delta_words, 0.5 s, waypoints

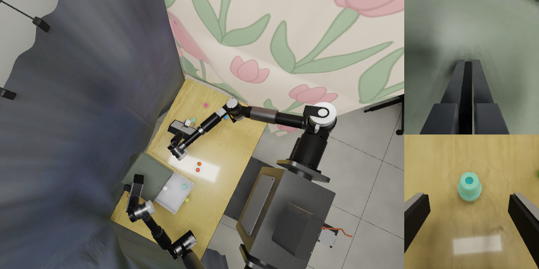R -72 1280 221, 25 82 52, 90 0 -44, 51. L -338 1130 -112, -24 91 35, 28 -28 92, 0. Camera 1359, 0 99 12, 100 0 0

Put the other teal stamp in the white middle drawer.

R right 10 down 37 away 24 tipaway 0 close 1 L right 0 tipaway 0 open 1
